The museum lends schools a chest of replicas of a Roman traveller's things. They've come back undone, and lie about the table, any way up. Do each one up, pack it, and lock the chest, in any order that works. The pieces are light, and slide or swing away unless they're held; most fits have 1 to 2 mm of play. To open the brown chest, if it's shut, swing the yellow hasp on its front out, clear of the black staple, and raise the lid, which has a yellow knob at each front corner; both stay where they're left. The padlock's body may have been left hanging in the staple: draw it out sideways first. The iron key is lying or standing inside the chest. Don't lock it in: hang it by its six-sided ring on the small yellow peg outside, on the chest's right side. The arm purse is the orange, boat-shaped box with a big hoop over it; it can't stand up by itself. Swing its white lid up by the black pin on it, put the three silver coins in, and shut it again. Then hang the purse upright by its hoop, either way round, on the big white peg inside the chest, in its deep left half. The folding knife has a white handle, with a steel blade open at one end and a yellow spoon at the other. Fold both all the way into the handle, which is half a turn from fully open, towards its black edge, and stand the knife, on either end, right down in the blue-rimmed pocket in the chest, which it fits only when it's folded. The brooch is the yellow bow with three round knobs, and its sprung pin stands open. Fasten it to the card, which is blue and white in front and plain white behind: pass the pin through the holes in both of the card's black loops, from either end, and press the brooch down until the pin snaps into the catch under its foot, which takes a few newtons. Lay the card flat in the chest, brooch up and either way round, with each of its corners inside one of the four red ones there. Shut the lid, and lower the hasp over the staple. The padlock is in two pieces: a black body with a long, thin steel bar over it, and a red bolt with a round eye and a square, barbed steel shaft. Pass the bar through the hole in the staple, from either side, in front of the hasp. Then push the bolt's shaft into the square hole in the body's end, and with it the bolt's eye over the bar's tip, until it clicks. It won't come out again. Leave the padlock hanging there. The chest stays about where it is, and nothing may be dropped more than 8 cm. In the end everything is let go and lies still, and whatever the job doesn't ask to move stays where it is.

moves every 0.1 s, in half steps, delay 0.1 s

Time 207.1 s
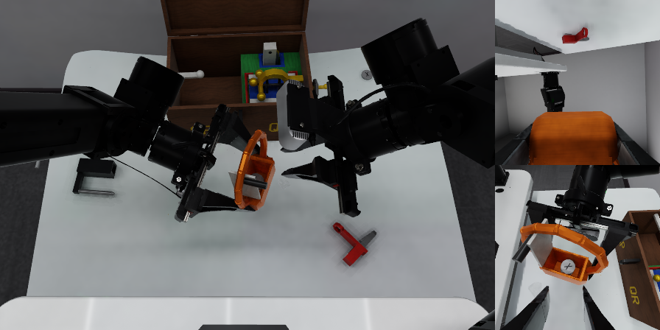C565 R512622306427568499498499600031 L505636305589537473531495595072

R495492498
R493492498
R494492500
R494492500
R496492500
R496492500
R494492500
R494492500
R496492500
R496492500
R518492519499504496509
R542494540496512489509
R548496544496514484505
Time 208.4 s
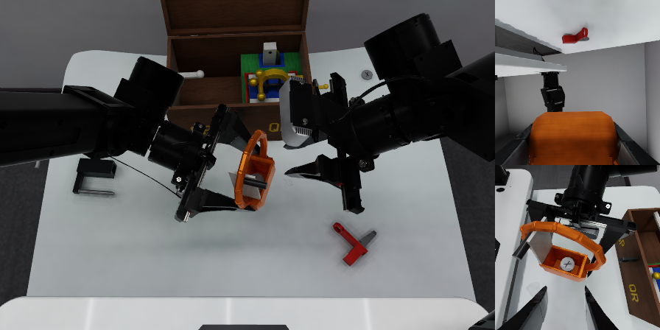C565 R516621309429570501502501600039 L505636305589537473531495595072

R544510545496510484500
R541518553497508486500
R543526559497510486500
R539524560499508485500
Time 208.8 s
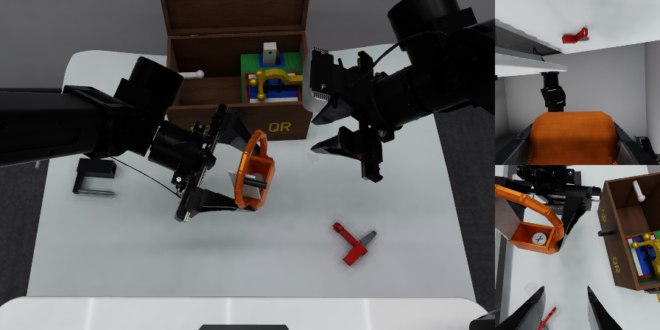C565 R525625319437577503510504599039 L505636305589537473531495595072

R537524561500508487500
R537526561500508487500
R537528561498508488500
R537528561498508488500
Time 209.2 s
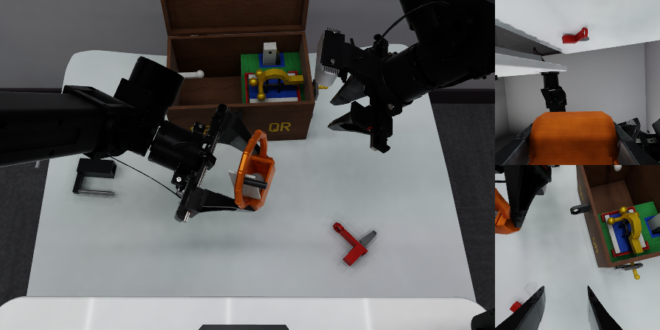C565 R532630331444583505517505598039 L505636305589537473531495595072

R536528561498508488500
R536528561500508487500
R536528561500508487500
R537528559498508488500
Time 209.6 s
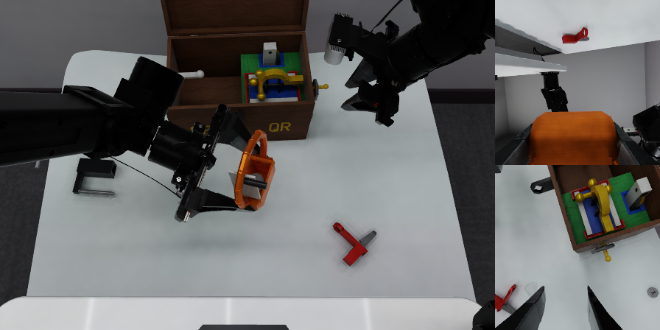C565 R539636342452588507524506597039 L505636305589537473531495595072

R535528560498508488500
R535530560498508488500
R536530561498508488500
R537532559498510488500
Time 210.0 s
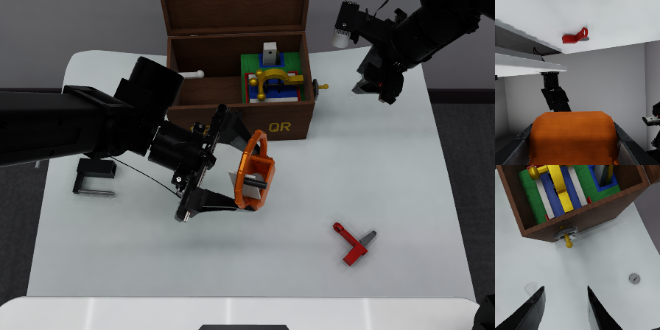C565 R546643354460591507530506595039 L505636305589537473531495595072

R537532559498510488500
R535530560497510486500
R535532560497510486500
R533534556497512486500
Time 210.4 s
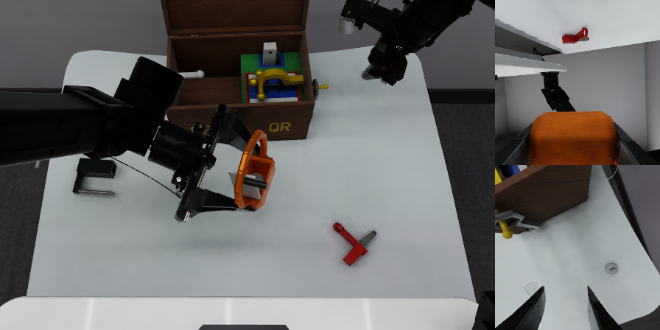C565 R553649366469595508537505593039 L505636305589537473531495595072

R531532550497512486500
R521520533497508491500
R513520525497508492500
R510522522497508492500
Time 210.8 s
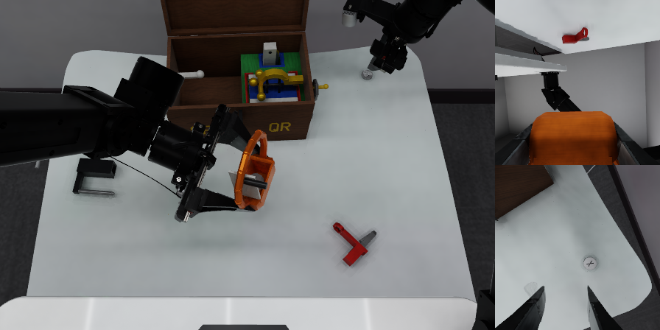C565 R557655373476597507543504590039 L505636305589537473531495595072

R510524522499508492500
R506518517499506492500
R504512516500504494500
R502510512
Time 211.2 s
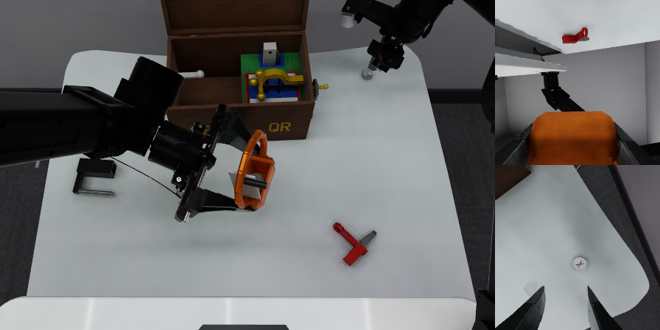C565 R559659377481598507546503589039 L505636305589537473531495595072

R502510510499504496500
R504510511
R504508511499504496500
R502506510
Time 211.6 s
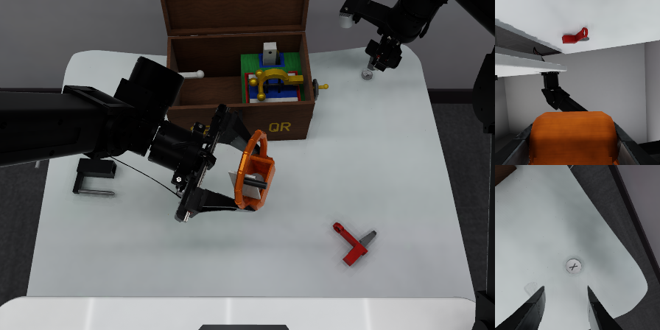C565 R560662378483598506548503588039 L505636305589537473531495595072

R500502506
hold
hold
hold
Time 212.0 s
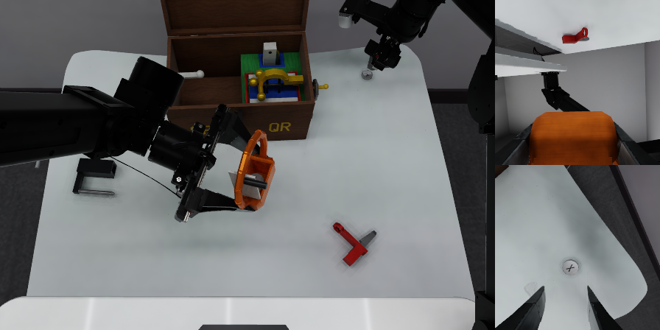C565 R560662379484599506549503587039 L505636305589537473531495595072

hold
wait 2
R498524501
R494548502
R496540501
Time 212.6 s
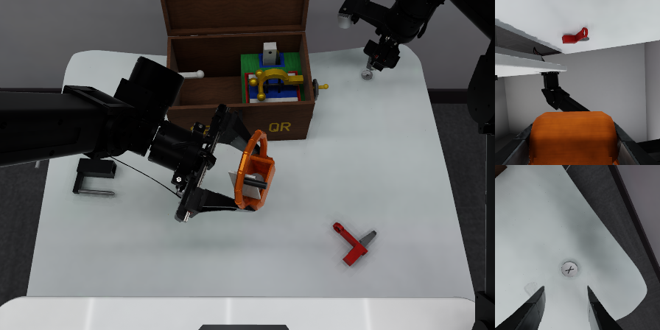C565 R560666379484599506549503587039 L505636305589537473531495595072

R495532504
R495530508
R496530506
R498522501
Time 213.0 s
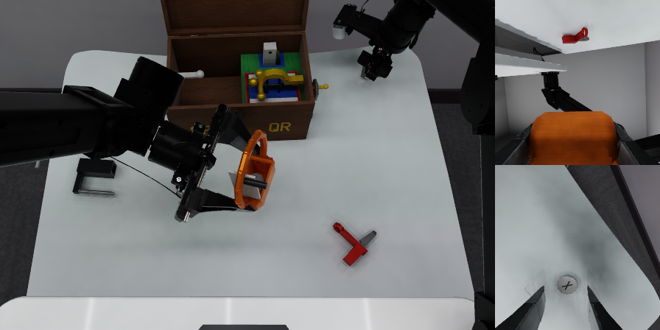C565 R559672380484599506548503587039 L505636305589537473531495595072

R501508502502502499470
R501504502502502499470
R499502498500500500483
R499502496498500501490
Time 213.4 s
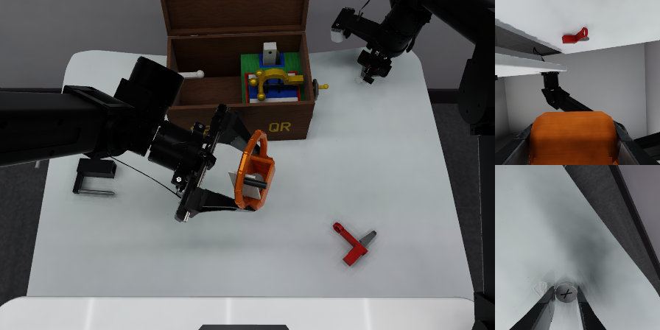C565 R559673380485599507549501587021 L505636305589537473531495595072

R499502496498500501490
R498502494498500501490
R499474496
R499448496
R499454498
R498472501
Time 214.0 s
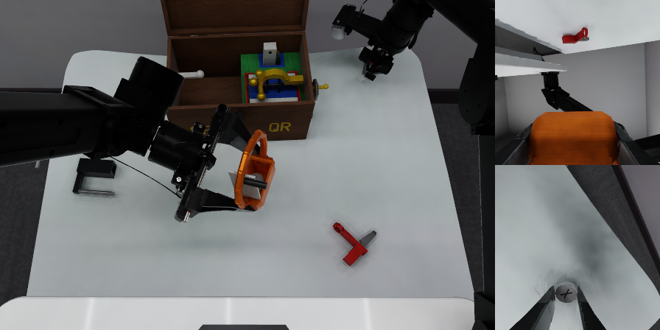C565 R559668380485599506549502587021 L505636305589537473531495595072

R499490498
R499494498
R500494500
R498492501
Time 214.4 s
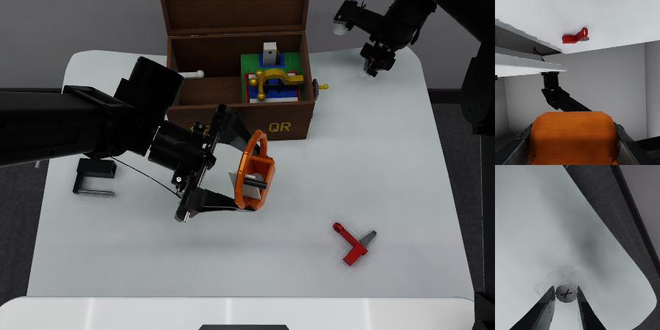C565 R559668380485599506549503587021 L505636305589537473531495595072

R498492501
R498492501
R498492501
R498492501
R500492500
R500496500
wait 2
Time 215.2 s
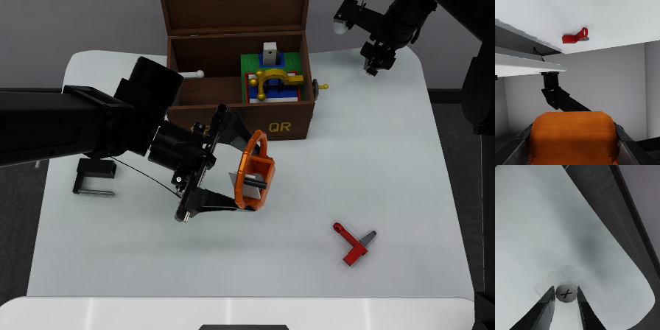C565 R559667380485599506549502587021 L505636305589537473531495595072

R485464476503490509490
R469430452505482519490
R451416437510478526490
R443428427512480526490
R446450428508482521490
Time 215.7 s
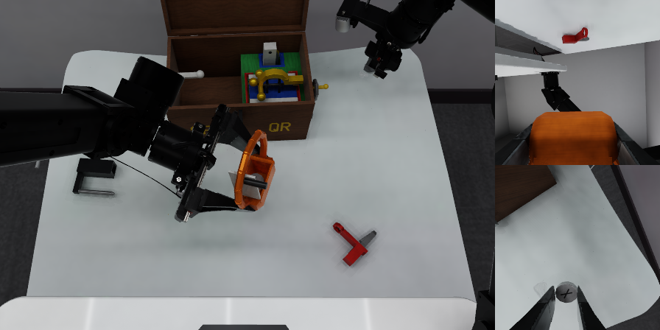C565 R553654367472596506540505592021 L505636305589537473531495595072

R453458443506486517490
R460462449506488515490
R476476469504492511490
R473478467504492511490
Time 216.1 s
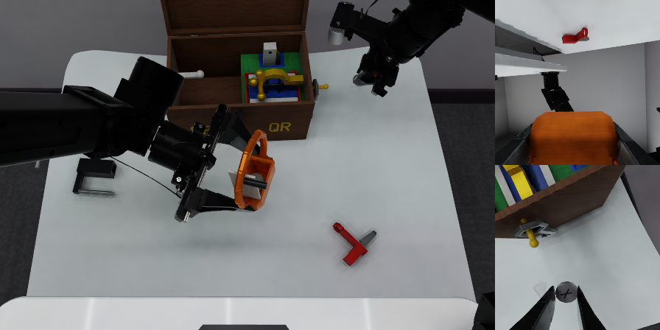C565 R546646356464593507533506594021 L505636305589537473531495595072

R468474454504490511490
R460464442506488515490
R470474466504492511490
R473478467504492511490
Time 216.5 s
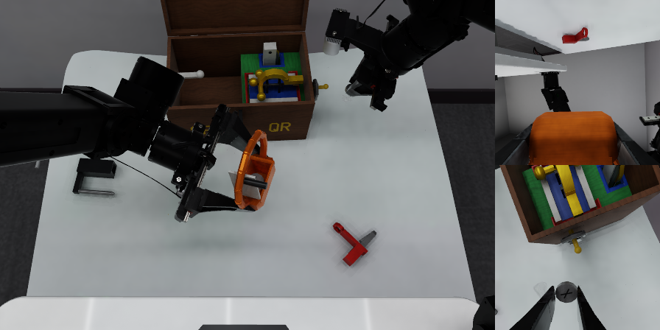C565 R541641348458591507528506596021 L505636305589537473531495595072

R468476454502490512490
R457464441504488516490
R470476464502492512490
R472478465502494512490
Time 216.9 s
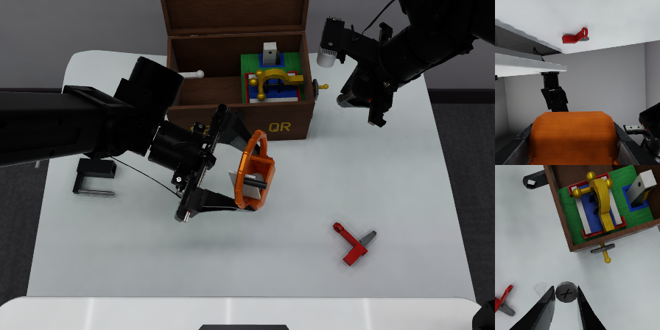C565 R535636339452588506521505598021 L505636305589537473531495595072

R468476454502492512490
R457466441504490516490
R470478464502494512490
R472480464502494510490
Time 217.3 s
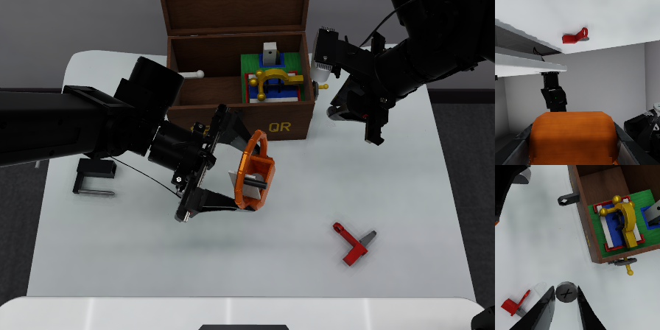C565 R530631330447584505517505599021 L505636305589537473531495595072

R468476454502492512490
R457466441504488516490
R470478464500492513490
R470482464500492513490
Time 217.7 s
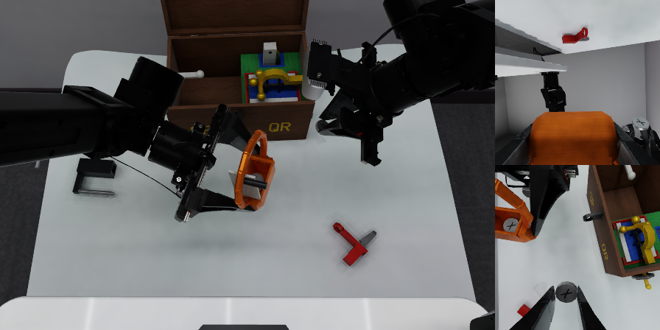C565 R525626321441581503511503599021 L505636305589537473531495595072

R464480454500492513490
R457472448504490516490
R468480465502492512490
R471490474500494513490
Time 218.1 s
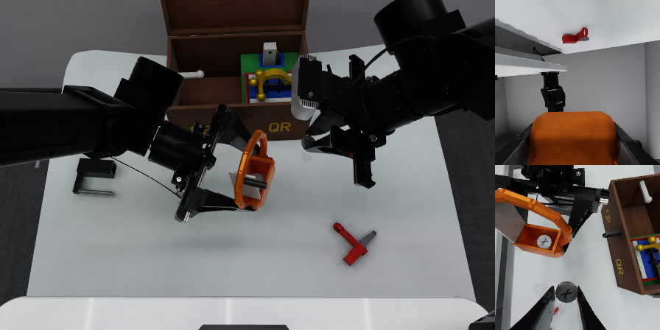C565 R519623313437577502505502600021 L505636305589537473531495595072

R468498478500492513490
R469496479502492512490
R473496484502494512490
R478496487502494510490
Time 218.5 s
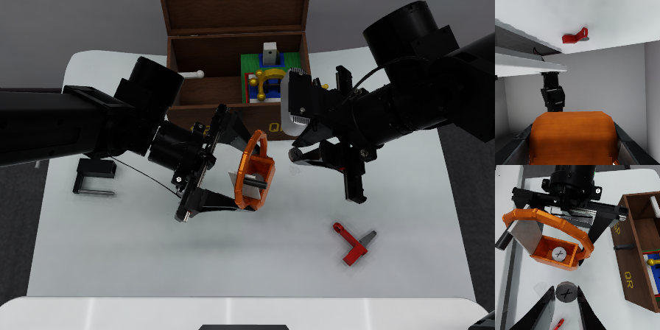C565 R515622308433574500501501600021 L505636305589537473531495595072

R479498489501494508490
R481498490501496508490
R482496492501496508490
R482496492501496508490
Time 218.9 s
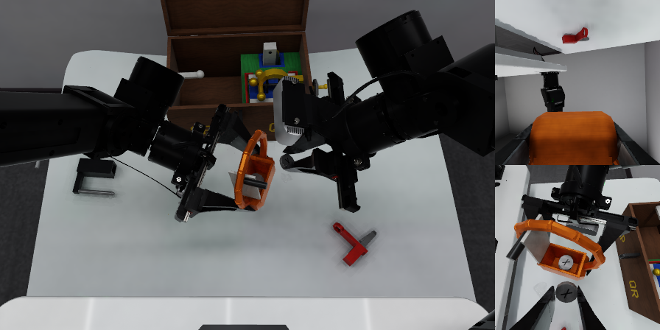C565 R512622306430572499499501600021 L505636305589537473531495595072

R485496493500496506490
R490498495
R493498498
R494498500
